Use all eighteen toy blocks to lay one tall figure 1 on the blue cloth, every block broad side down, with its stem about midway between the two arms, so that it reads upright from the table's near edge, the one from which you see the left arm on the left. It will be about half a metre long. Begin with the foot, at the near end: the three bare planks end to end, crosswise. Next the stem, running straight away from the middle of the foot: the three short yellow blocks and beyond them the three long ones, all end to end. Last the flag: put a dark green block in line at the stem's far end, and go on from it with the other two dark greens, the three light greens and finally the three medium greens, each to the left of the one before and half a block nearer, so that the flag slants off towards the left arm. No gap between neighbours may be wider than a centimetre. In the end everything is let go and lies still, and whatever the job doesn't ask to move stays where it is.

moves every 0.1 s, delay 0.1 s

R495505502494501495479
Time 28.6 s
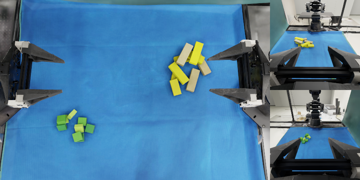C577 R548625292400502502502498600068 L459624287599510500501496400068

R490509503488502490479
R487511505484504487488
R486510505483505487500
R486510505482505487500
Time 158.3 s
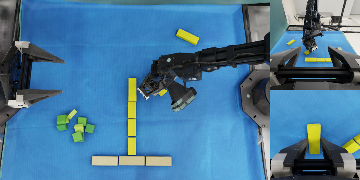C577 R520695299500600497423498436027 L459625287599510500501496400068

R500500500500500500488
R500500500500500500488
R499487500
R499475500
R492468507500507501490
R484467514500514503490
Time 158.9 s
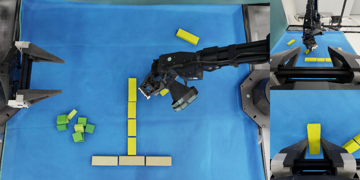C577 R521690300502600497422499438027 L459625287599510500501496400068

R479475522500520503490
R477480525501522503490
R476487526500523502490
R476493526500522501490
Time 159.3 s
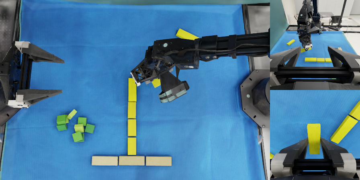C577 R514684308499600497408498460027 L459625287599510500501496400068

R475496525500522501490
R474498525500522501490
R475503519500521501490
R477507514500519501490
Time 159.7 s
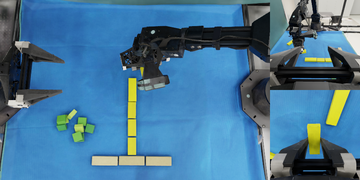C577 R506685317499600497401499486027 L459625287599510500501496400068

R481506509501515502490
R485506504501509502490
R488505500501504502490
R491505498
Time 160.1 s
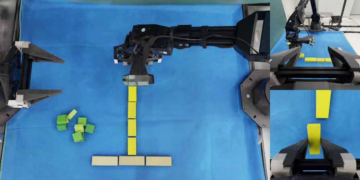C577 R502690319500600498400500499027 L459625287599510500501496400068

R491503498
R491503497
R491503496
R490502495
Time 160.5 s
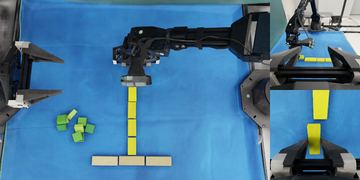C577 R501693320500600498400500500027 L459625287599510500501496400068

R491501495500501502490
R492498495
R493496496
R493495496
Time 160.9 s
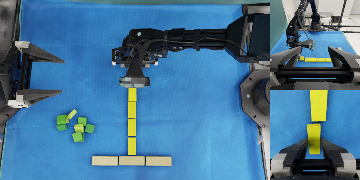C577 R500694319500600498400500501027 L459625287599510500501496400068

R493495496
R493494496
R495495497
R497496498
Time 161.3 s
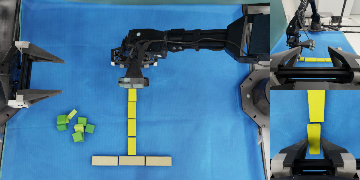C577 R499694319499600498400499501027 L459625287599510500501496400068

R498497500
R499498500
hold
hold
R500497500
R500498500
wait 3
R499498500
hold
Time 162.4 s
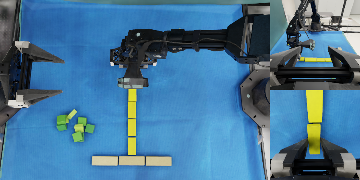C577 R499693318498600498400498501027 L459625287599510500501496400068

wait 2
R499502499
R500505498
R500504499500501500522
R501504500500501500522
R502504500500500499516
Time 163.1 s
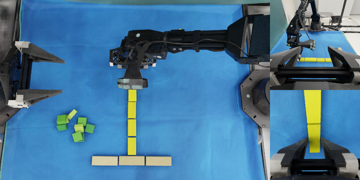C577 R498693318497600499400497501045 L459625287599510500501496400068

R503504500
R503504500
R503504501
R503504500
R504492500
R505479501
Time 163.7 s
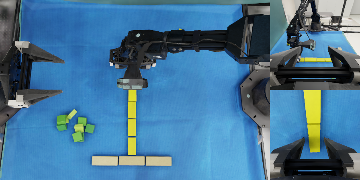C577 R498693318498600498400498501047 L459625287599510500501496400068

R508474505500507500500
R511475509500515501500
R516482512500520501500
R519487515500522501500
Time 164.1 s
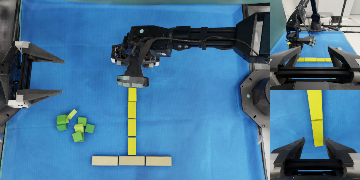C577 R502685319498600499401498514047 L459625287599510500501496400068

R521491517500524501500
R521493517500524501500
R521494516500523501500
R521496516500523501500
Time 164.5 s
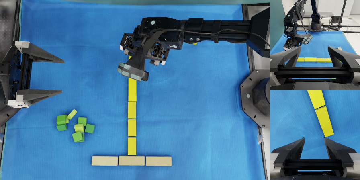C577 R509683324498600500409498542047 L459625287599510500501496400068

R521496516500524501500
R522497516500524500500
R521497516500524501500
R522498517500523500500
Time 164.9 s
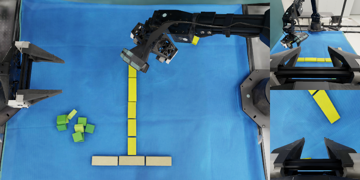C577 R517682329498600501425498567047 L459625287599510500501496400068

R522497516500523501500
R522497516500523501500
R522497516500524501500
R522498516500524500500
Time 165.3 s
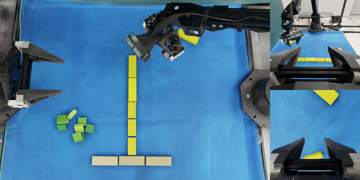C577 R525681334498600502447497585047 L459625287599510500501496400068

R522499516500524500500
R522499516500523500500
R522499516500523501500
R522498516500524501500
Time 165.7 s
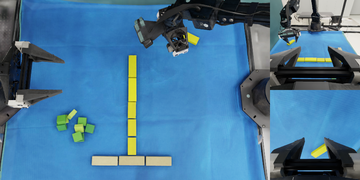C577 R533680339498600502473497596047 L459625287599510500501496400068

R522499516500524500500
R522499516500523500500
R522499515499523500500
R522499515500524501500
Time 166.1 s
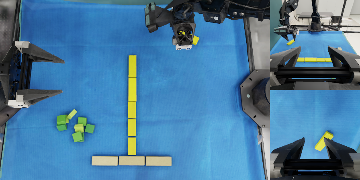C577 R541679344499600503502497600047 L459625287599510500501496400068

R522500515500524501500
R522501515500524500500
R521505514499523500500
R519508512499521500500
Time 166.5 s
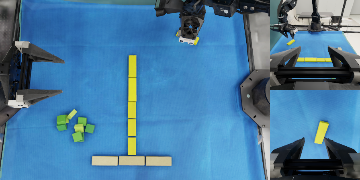C577 R549679348500600503531497595047 L459625287599510500501496400068

R514508510500515500500
R508510506500509500500
R504511504500505500500
R503512504500504500500
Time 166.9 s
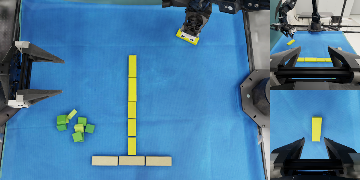C577 R552680350499600504543497590047 L459625287599510500501496400068

R503514503499503499500
R504515502499503499500
R504516502499503499500
R503515502499503499500
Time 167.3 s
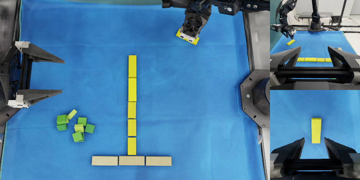C577 R552683350499600504545497589047 L459625287599510500501496400068

R503512502
R504510502
R504508502
R503508502
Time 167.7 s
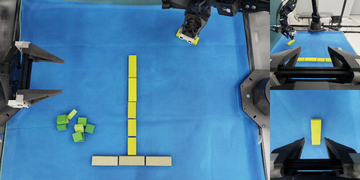C577 R552685351499600504546497589047 L459625287599510500501496400068

R503506501
R502503500
R501502500
hold
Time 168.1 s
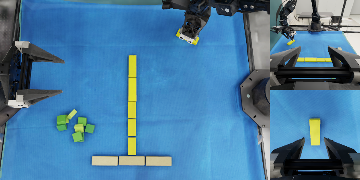C577 R553686351500600503547497588047 L459625287599510500501496400068

hold
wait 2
R500506500
R501512500
R501511500
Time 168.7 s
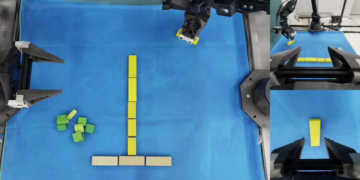C577 R553688351500600503547497588047 L459625287599510500501496400068

R502510500
R501509500
R501510500
R500509500
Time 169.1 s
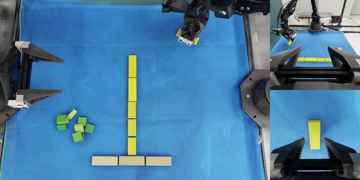C577 R553691351500600503547497588047 L459625287599510500501496400068

R500507500
R500506500
R500507501
R500506501
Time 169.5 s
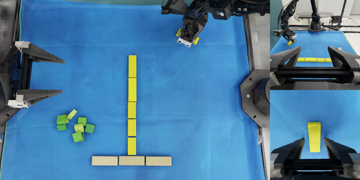C577 R553694351500600503547497588047 L459625287599510500501496400068

R500504501
hold
hold
hold
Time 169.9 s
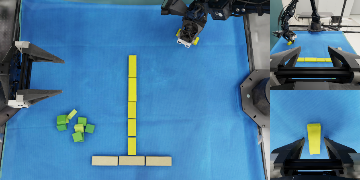C577 R553695351500600503547497588047 L459625287599510500501496400068

hold
R500500499500499500466
R500500499500499500466
R500499500500499500479
R499499500500499500488
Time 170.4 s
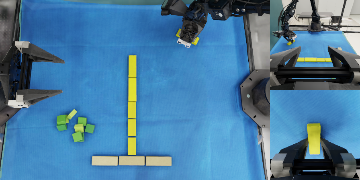C577 R553695351500600503547497588027 L459625287599510500501496400068

R499500500500499500488
R499499501500499500488
R499487500
R499476500
R493472501501494501490
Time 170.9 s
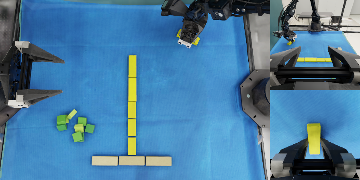C577 R554693350502600502546498589027 L459625287599510500501496400068

R487472503502489502490
R481478502502483502490
R478482499501479502490
R476487498501478502490
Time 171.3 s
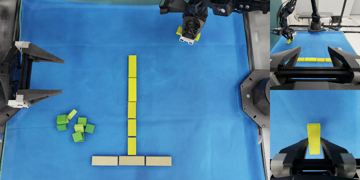C577 R550687351500600502529498596027 L459625287599510500501496400068

R476489498501478501490
R476494498501478501490
R476495497501477500490
R476496497501477501490
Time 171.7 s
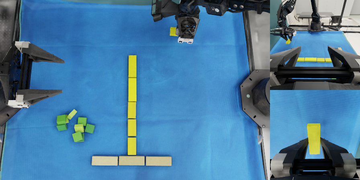C577 R543684350499600502502498600027 L459625287599510500501496400068

R476497497500478500490
R475497497500478501490
R475497497501478501490
R475496497501478501490
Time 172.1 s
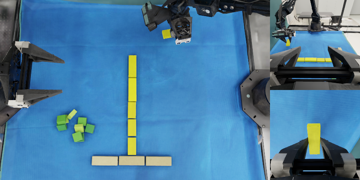C577 R535684349498600502474498597027 L459625287599510500501496400068

R476496497500478500490
R476496497500478500490
R476496497501478501490
R476496496501478501490
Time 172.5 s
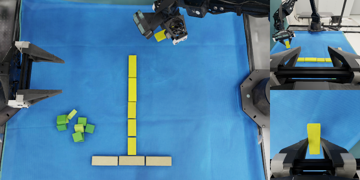C577 R527684348498600501449498586027 L459625287599510500501496400068

R475495496501478501490
R476495496500478501490
R476495496500478501490
R476496496500478501490
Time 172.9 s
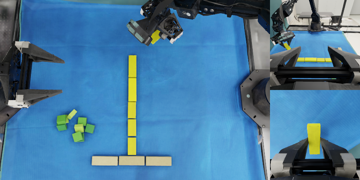C577 R520684347498600500427498568027 L459625287599510500501496400068

R476496496500478501490
R475496495500478501490
R475497494500478501490
R476498494500478501490
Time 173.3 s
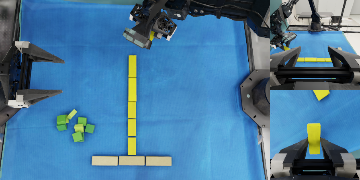C577 R513684346498600499411498546027 L459625287599510500501496400068

R476499493501478501490
R476501493501478501490
R477502493500478501490
R479504493500478501490
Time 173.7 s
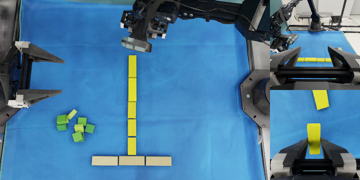C577 R506686344498600498402499519027 L459625287599510500501496400068

R482506494500480501490
R487503495500486501490
R489502495500494501490
R490503494
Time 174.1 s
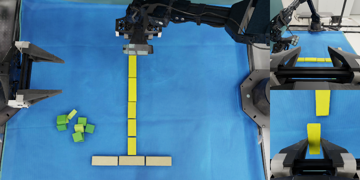C577 R502689342499600497400499502027 L459625287599510500501496400068

R490503495
R490502494
R491501494
R491501495
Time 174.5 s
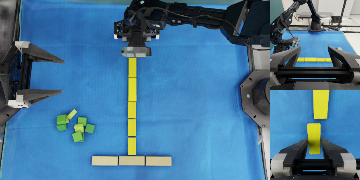C577 R501692341499600497400499501027 L459625287599510500501496400068

R491502495
R492500495
R493496497
R494494497
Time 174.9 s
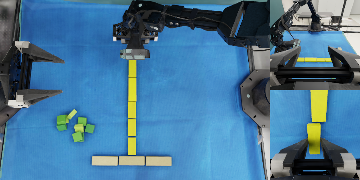C577 R500694341499600497400499501027 L459625287599510500501496400068

R494494497
R495494498
R495494498
R496495497
R497496498
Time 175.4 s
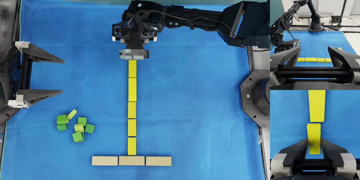C577 R499693340499600497400499501027 L459625287599510500501496400068

R499497499
R499497501
R499498501
R499498501
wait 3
R500502501
R500505501
R500505501
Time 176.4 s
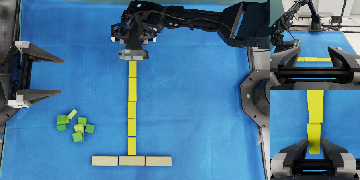C577 R499693340498600498400498501027 L459625287599510500501496400068

R500504500
R501505500500501499522
R501505500500501499522
R501505500500500499515
